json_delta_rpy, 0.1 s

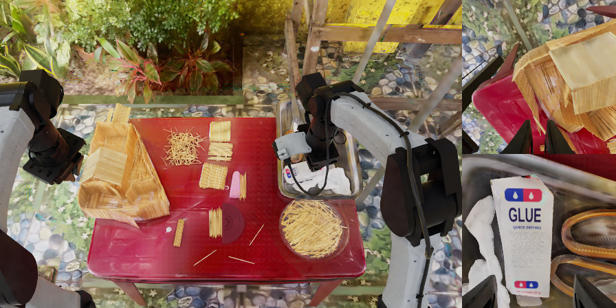R 380 -182 66, 1 1 -100, 97 25 1, 55. L 278 346 182, 0 3 -100, 90 -44 -1, 12. Camera -52 14 856, 49 0 -87, 0 -100 0

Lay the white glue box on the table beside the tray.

{"right": {"position": {"x": -1.9, "y": -0.6, "z": -5.3}, "rotation": {"roll": -0.2, "pitch": 0.4, "yaw": 0.2}, "grip": 0.55}, "left": {"grip": 0.12}}
